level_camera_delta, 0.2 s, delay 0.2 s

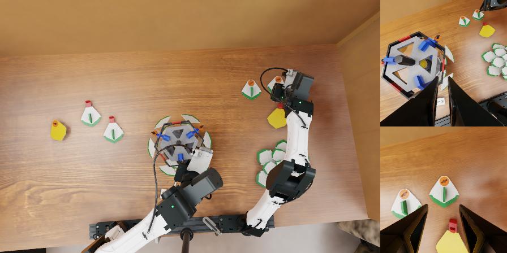R 388 1040 282, 10 87 49, 98 0 -19, 56. L 29 860 -9, 16 84 52, 95 2 -32, 16. Camera 1115, 1 99 12, 100 -1 0

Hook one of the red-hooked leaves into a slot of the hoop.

R500500500500500500501 L421455515512489497513
